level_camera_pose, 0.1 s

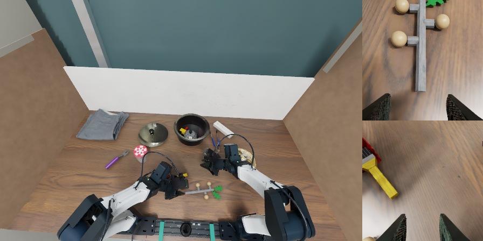R 139 762 368, -73 60 33, 41 1 91, 28. L 22 806 244, 71 70 7, 11 -1 -99, 46. Camera 882, 2 74 67, 100 -2 0
R535690342427560533541501591028 L506702311571570507511499401046

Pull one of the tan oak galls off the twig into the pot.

L508707312570571509514499401046
